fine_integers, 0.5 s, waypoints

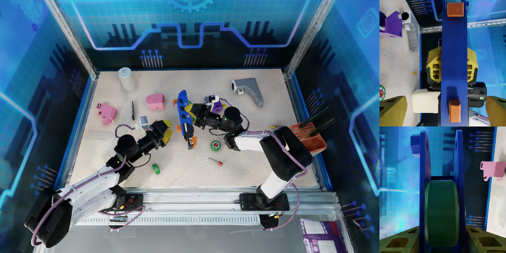R 314 13 234, 35 93 9, 8 6 -99, 33. L 242 82 224, 64 -77 -2, -6 -7 100, 71. Camera -164 -8 951, 49 1 -87, 0 -100 -2
31434,1286,23422,-14748,2250,-3310,3255,24170,8189,22402,15482,4854,6125,7111

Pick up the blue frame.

30446,1175,23682,-14849,2211,-3355,1934,24578,7751,23730,15115,4664,6289,7078
